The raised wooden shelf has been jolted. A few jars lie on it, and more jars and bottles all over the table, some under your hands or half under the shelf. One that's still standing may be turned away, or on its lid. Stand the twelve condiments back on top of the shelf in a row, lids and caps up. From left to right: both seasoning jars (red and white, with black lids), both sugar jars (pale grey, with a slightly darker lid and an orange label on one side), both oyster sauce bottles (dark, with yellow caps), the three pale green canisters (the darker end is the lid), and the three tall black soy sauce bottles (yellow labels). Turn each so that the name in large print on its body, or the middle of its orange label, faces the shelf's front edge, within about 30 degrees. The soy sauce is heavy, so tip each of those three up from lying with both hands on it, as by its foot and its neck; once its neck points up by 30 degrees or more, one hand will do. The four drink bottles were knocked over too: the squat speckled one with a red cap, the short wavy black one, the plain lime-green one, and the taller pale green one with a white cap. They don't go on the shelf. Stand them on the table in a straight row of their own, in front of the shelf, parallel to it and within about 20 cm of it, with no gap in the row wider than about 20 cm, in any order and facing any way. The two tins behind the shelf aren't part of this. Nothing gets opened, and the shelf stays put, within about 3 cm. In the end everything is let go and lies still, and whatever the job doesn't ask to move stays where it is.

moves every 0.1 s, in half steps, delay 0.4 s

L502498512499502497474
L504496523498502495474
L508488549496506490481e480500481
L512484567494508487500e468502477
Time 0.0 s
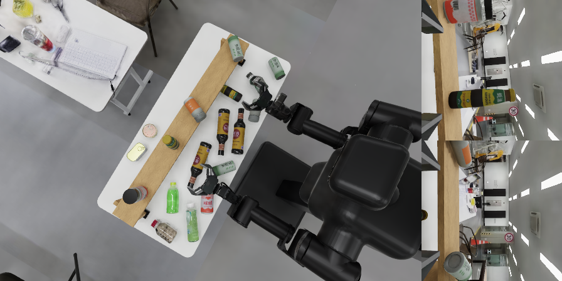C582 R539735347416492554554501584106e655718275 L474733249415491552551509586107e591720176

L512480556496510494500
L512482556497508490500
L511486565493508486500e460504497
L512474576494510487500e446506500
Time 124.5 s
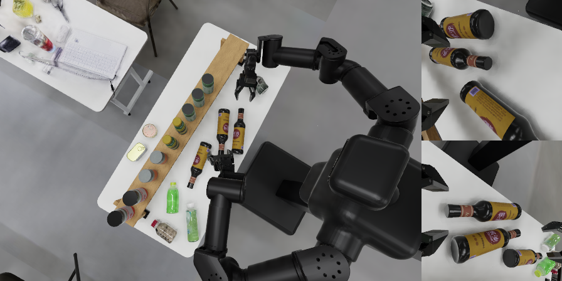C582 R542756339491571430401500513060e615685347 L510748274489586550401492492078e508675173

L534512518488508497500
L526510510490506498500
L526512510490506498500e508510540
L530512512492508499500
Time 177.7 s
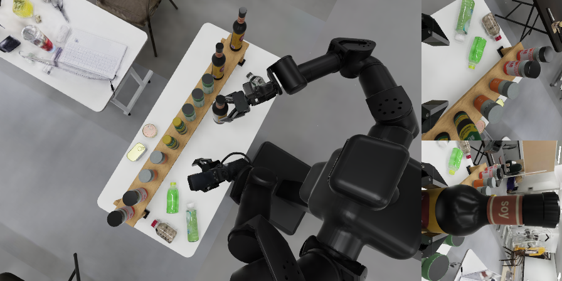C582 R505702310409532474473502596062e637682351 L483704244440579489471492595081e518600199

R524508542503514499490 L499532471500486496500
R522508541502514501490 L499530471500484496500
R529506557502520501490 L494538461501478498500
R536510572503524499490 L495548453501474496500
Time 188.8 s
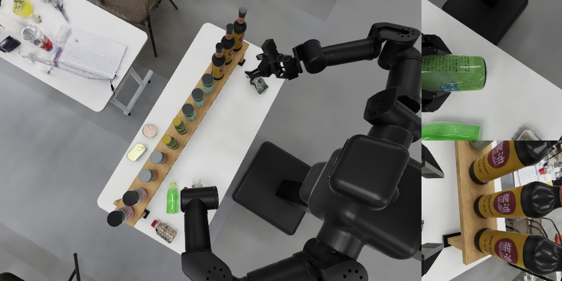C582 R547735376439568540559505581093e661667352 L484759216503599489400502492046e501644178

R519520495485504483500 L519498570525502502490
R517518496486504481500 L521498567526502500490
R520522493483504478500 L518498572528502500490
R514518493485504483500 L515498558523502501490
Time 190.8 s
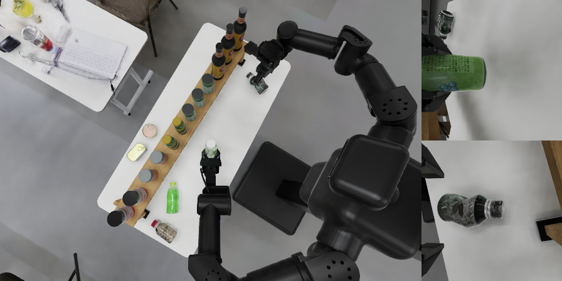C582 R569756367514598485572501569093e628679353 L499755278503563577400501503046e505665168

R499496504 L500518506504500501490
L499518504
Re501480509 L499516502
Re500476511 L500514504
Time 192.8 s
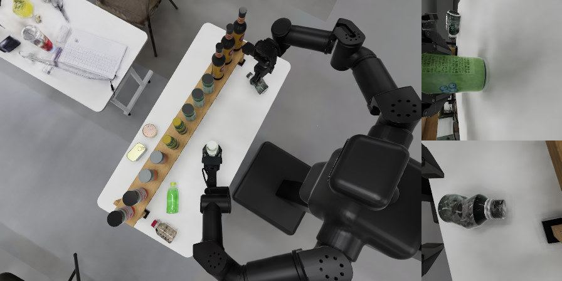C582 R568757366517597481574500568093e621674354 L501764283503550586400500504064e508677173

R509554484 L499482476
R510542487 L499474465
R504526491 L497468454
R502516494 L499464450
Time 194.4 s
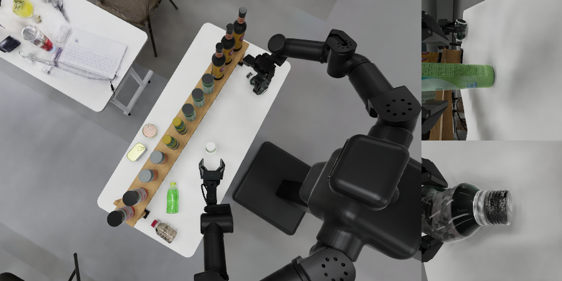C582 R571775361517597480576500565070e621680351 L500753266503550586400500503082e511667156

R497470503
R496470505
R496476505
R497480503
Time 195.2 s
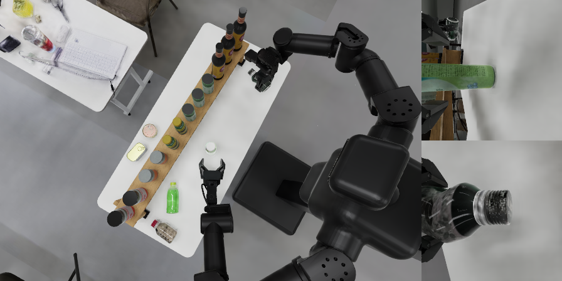C582 R571764361517597480576500565070e627676354 L500753266503550586400500504082e511667156

R499486504
R499494504
R499496504
R497496503
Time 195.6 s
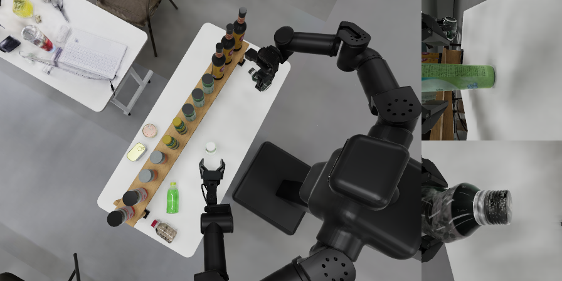C582 R571761361517597480576500565070e628675354 L500753266503550586400500504082e511667156

R497498501
R497498501
hold
R494498500503500503490 L493500491496498499509
R491500496505498504490 L489500480494494498509
R480504490510498513490 L477500461493488497506
R471508486514496519490 L469502442488484493500
R482504486508496512490 L475500460491488496500
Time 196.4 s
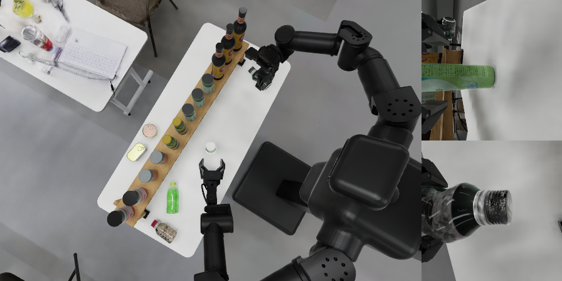C582 R571760361516597481576500565070e629674355 L500753266503551586400501503083e511667155

R482504486510498513490 L476496462493488497500
R474506490515498517490 L471500448490484494500
R473504481514496519490 L464502438487482495500
R473506482514496519490 L467498442487484495500
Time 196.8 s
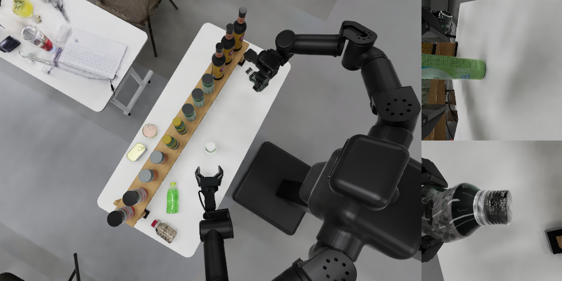C582 R566761360508599489574502567070e633674355 L496754257498557582400504495090e513664150

R473506482514496519490 L466498441487482495500
R473506482515496517490 L465498443489482496500
R473506481515496517490 L465498443489484496500
R473506481514496519490 L464498440487482495500
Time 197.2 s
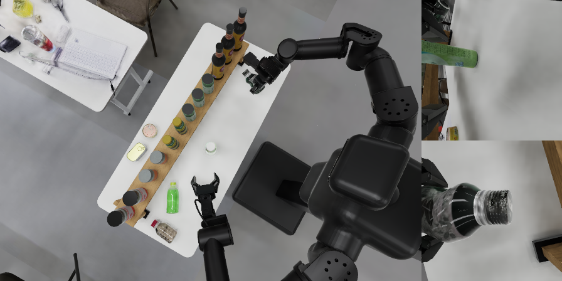C582 R561762358496600500573503569070e637674355 L490754246492564577402507484090e516660144

R474506483514496519490 L465496443489482496500
R478506485514496519490 L464496445489484496500
R480506485514496519490 L462498439487482495500
R484508485513496516490 L459496441489482496500
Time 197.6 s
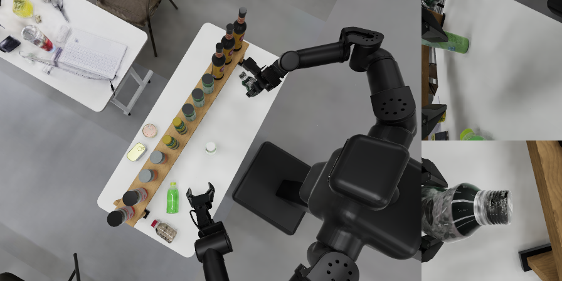C582 R554763355483598511570504571070e640676354 L484755233486572569405509471090e520657138

R486506486513496516490 L459498441489482496500
R486506486514496519490 L460498439487482495500
R488506487514496519490 L462498439487482495500
R491508485515496517490 L460496439487482495500
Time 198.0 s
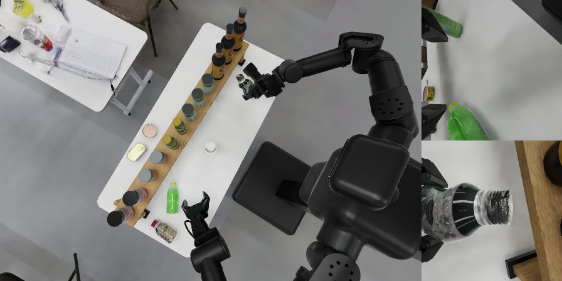C582 R549764353469593522568505573070e643678353 L478755221482578560410511459090e523655135

R488506487515496517490 L459498436486482497500
R486506481513494516490 L457498440488482497500
R487506484512494518490 L460498439487482495500
R486506486514496519490 L459498436487482495500
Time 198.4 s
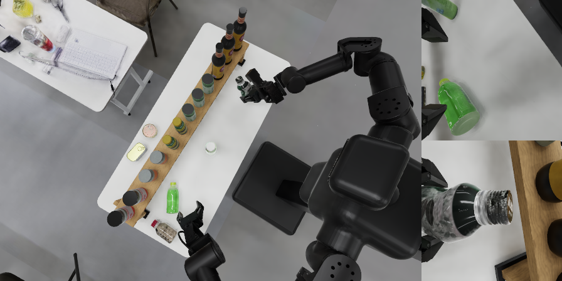C582 R545764352456584532565505576070e646680351 L471756208480585549416511447090e525654133

R488508487515496517490 L459496442488482497500
R492508488512496518490 L463498442486482497500
R493506491514496519490 L462498439487482495500
R495506491515496517490 L461498441487484495500
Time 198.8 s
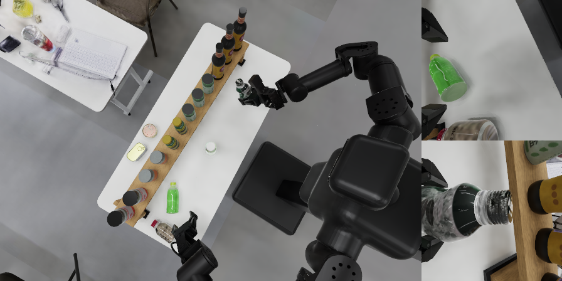C582 R542764350445573539562505578070e647684349 L464756194478590538424508436090e525653133

R496506490513496516490 L461498441487484495500
R497506492513496516490 L464498445489482496500e488512514
R497506492511496515490e508528475 L466498450491484496500e488514513
R499504493508498512490e508522480 L480504464493490497500
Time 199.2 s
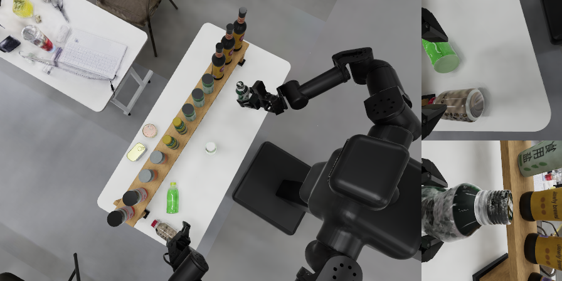C582 R539764349434560546559504580070e647688346 L458756181478594526433505426090e524653134

R498504495513498516490 L491504485496496499500
R493502495519496523490 L496502499
R497520490516496519490
R499530491513496516490
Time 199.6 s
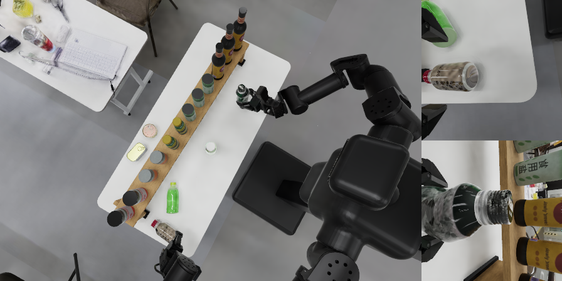C582 R538765349427548549557502582070e648693342 L451756170479596516442501419090e521654137

R500530494507498509490
R502528494
R499518493
R498514495501498503490
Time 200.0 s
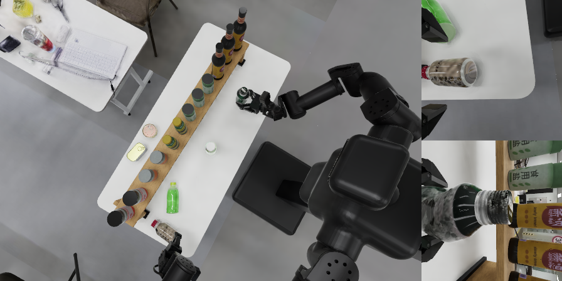C582 R537766349420530552555500584070e647699337 L451756169479597515442500418090e521654137

R498512495
R500514496
R498512495
R500506496
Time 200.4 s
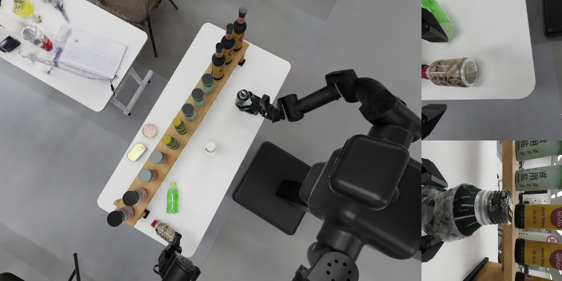C582 R537771348419527552554500584070e644704333 L450756169479597515442500418090e521654137

R500502496
R500502496
R500502496
R500502496
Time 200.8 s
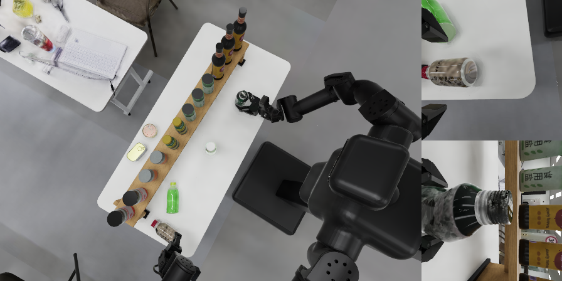C582 R537773348419527552554500584070e643705331 L450756169479597515442500418090e521654137

R500502496
R501502496
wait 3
R500498500500500500521 L499510502
R499496502500502500521 L497520503
R499496502500502500517 L493540506
R501496503500500500506 L493558506
R504496500 L495566507
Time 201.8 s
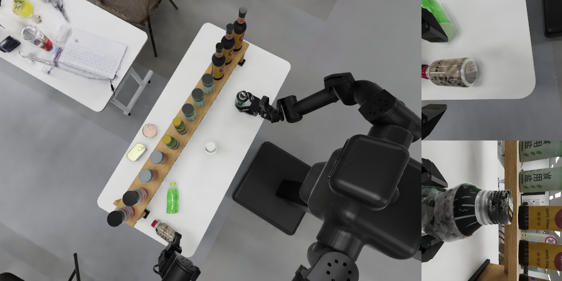C582 R537773348419526552554500584071e643705331 L450756169479597515442500418090e520655138

R510496497 L495568507
R522490489 L496554505
R535486482 L497542501
R545482475 L498526499
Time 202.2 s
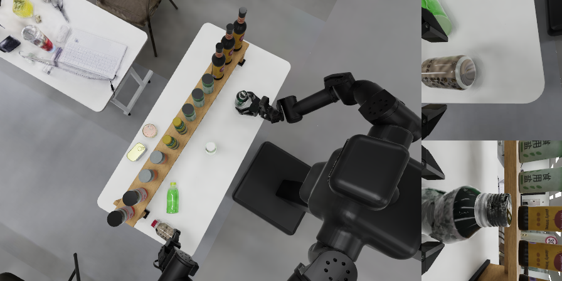C582 R537773347419526552554500584089e644705331 L448765171478596515442500418090e517658142

R550480473 L500516500
R552480471 L500508500500500500460
R553482470 L503504499500500500460
R533490483 L503502499500500500463
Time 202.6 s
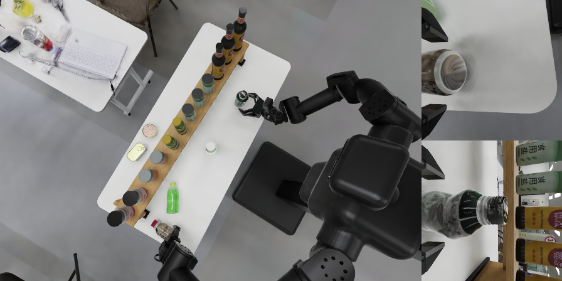C582 R542770344419526552554500584090e647703332 L446775172479597515442500418090e514663148

R512498496 L501500498500500500478
R501498503 L503500499500500500478
R500498504 L503500499500500500478
R500498504 L501492498
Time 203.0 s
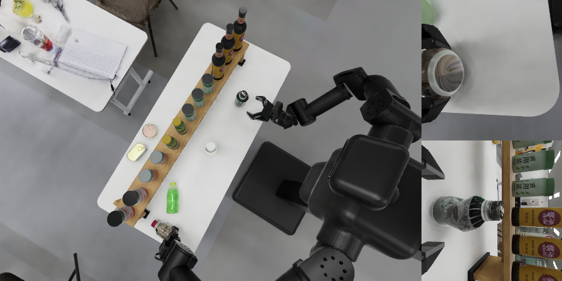C582 R551767338419526552554500584090e654700334 L446776173479597515443500418065e514664149

R501496503 L501482498
R501498503 L497462501
L494450504
L491458505
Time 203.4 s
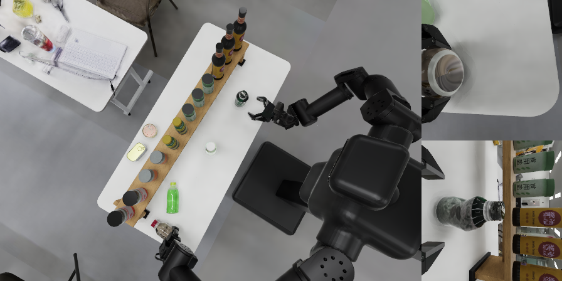C582 R552767338419527552554500584090e654700334 L447776173479597515443500418065e514663148

L491464505
L494468504
L491468505
L494474504
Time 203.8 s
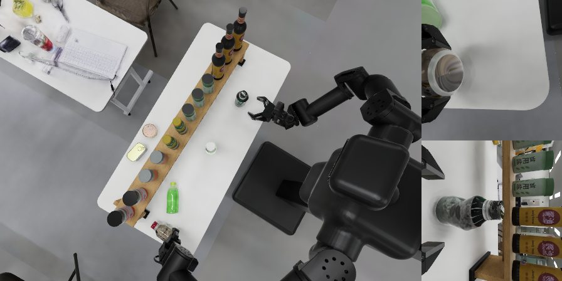C582 R552767338419527552554500584090e654700334 L447770172479597514443500418065e515660145

L492478503
L495482502
L494482504
L495480502
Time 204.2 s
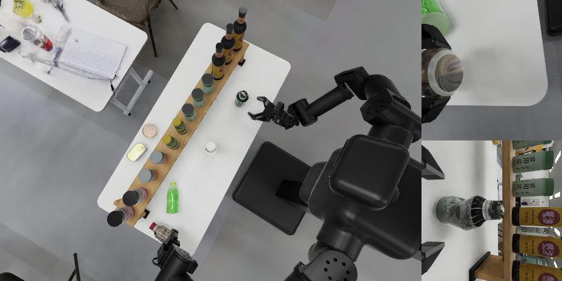C582 R552767338419526552554500584090e654700334 L447765172479597515443500418065e516658144

L494478504
L495484502
L494490504
L495494502
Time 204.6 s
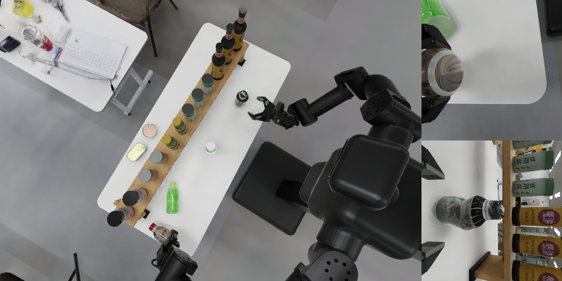C582 R552767338419526552554500584090e654700334 L447762172480597515443500418065e517657143

L495494502
L495494502
L495494502
L495496502
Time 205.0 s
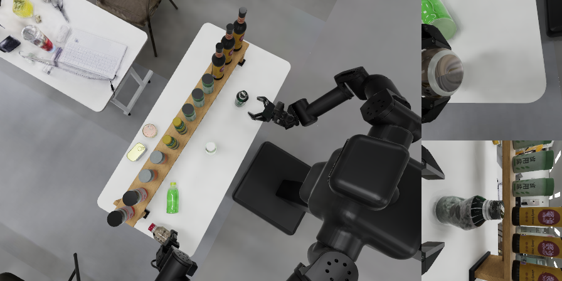C582 R552767338419526552554500584090e654700334 L447761172479597515443500418065e517656142

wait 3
R494494493498498499500 L504496510501502503490
R489486485496496500500 L509492521502504505490
R474472468491492501500 L520484542506506511490
R466464456486486498500 L524478557509508516490
R471466465489488500500 L524484546508508512490
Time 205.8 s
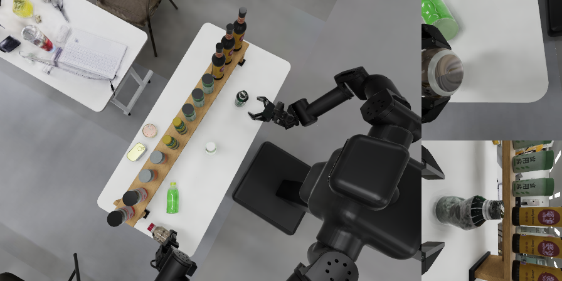C582 R552766338419527552554500584090e654699335 L447760173478597515442500418065e517656141

R472466467491490501500 L526484547508508512490
R469464455486488498500 L528480554509510516490
R462454450486486498500 L534478565509512516490
R475470471491490501500 L523488539504506510490
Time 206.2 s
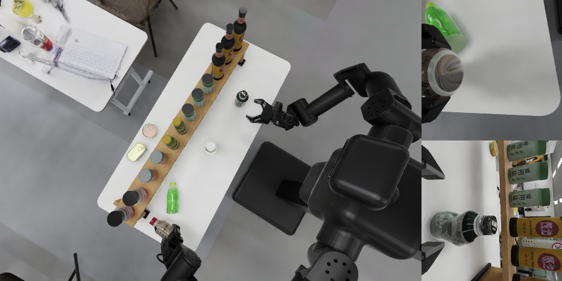C582 R547761332416531545549506587090e654697337 L450756181471594520439498421065e521655137

R475470471491490501500 L523488539507506509490
R469466459487488499500 L526482549507508514490
R460452449485486500500 L536480562509512516490
R475468471491490501500 L526490538504508510490
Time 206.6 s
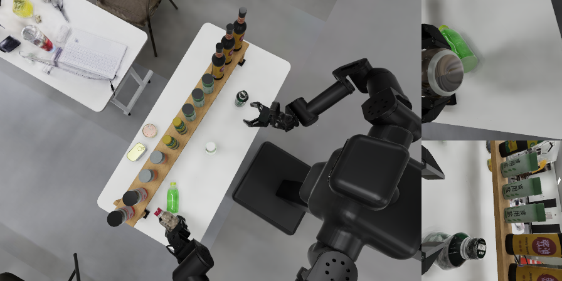C582 R541755324413535536542513590090e653694340 L455752192462589526434494425065e525653133

R473466472491490501500e497500501 L526490536505506509490
R469464459487488499500e493500501 L527482552507508516490
R462450450484486502500 L536480566510512517490
R475468466491490501500 L526490538507508509490
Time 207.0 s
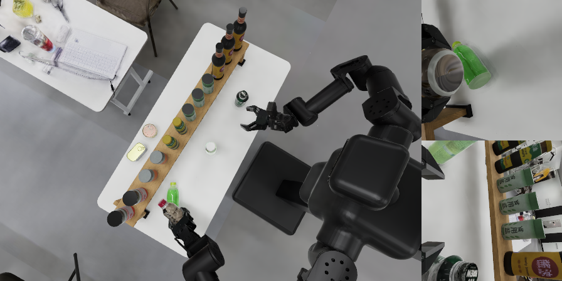C582 R536749316412539526535520591090e651693342 L459748202455583533431491428065e527653131

R471466469491492501500 L524490536505506509490
R468464457486488498500 L526482549507508514490
R457448451486486503500 L538480567509512515490
R473464470492490503500 L527490541505506509490
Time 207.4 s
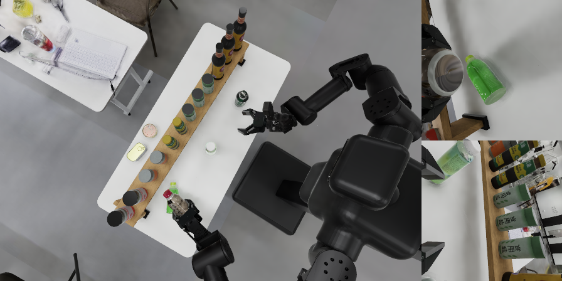C582 R530742309410542515528527592090e649692343 L463744212448576540428487432065e528653130

R473464465490490503500 L529490542505508509490
R468462457486488498500 L529482552507510516490
R460448449485486500500 L539478570511512515490
R473464470492490503500 L526490543508506507490
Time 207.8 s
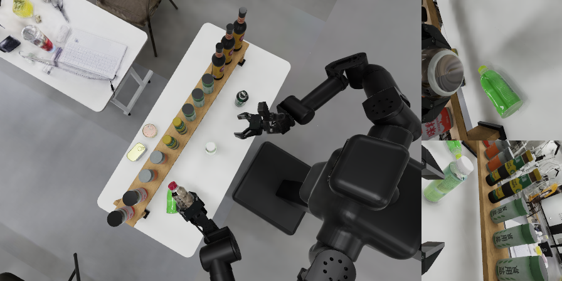C582 R524736302410543505522535591090e645692344 L468740221443568546426483435065e527654131

R472464467492490503500 L527490541505506509490
R468462457487488499500 L529482552507510516490
R459448451485486500500e463512491 L539478570509514515490
R473464470490490503500e478510491 L527490541505506509490
